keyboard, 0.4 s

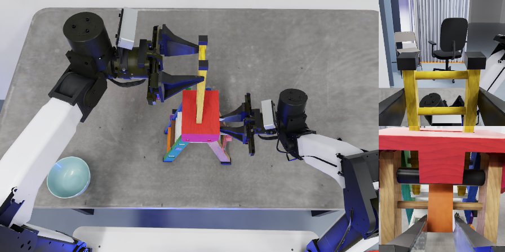R 77 675 310, -100 10 1, 1 0 100, 22. L 14 422 313, 100 1 -2, -2 -2 -100, 61. Camera 839, 0 91 41, 100 0 0

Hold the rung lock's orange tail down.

R> x22 L> d1 f18 i1 x41
